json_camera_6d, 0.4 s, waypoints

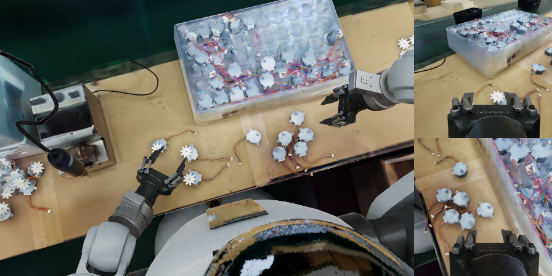R 303 -65 982, -32 15 94, 13 -97 20, 49. L -85 41 953, 37 -61 70, 89 44 -9, 61. Camera 1014, 0 -20 -98
{"right": {"position": [0.303, -0.065, 0.982], "rotation": [-0.940, -0.188, -0.285, 0.132, -0.970, 0.204], "gripper": 0.049}, "left": {"position": [-0.085, 0.041, 0.953], "rotation": [0.257, -0.660, -0.707, 0.894, 0.440, -0.086], "gripper": 0.061}}

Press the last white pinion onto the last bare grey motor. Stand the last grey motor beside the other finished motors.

{"right": {"position": [0.408, -0.102, 0.991], "rotation": [-0.950, -0.076, -0.302, 0.015, -0.980, 0.199], "gripper": 0.049}, "left": {"position": [0.017, 0.023, 0.957], "rotation": [0.453, -0.497, -0.740, 0.604, 0.782, -0.155], "gripper": 0.062}}
